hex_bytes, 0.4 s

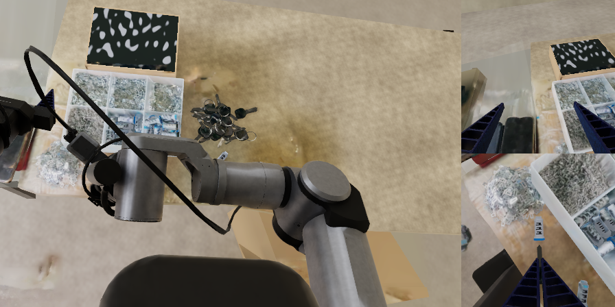R -114 830 159, -33 92 20, 59 4 81, 6. L -268 709 297, 13 55 83, 99 2 -17, 103. Camera 857, 15 96 25, 99 -16 0

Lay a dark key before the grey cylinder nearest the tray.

7D97F285480A7FF806FFF800800800800800800000
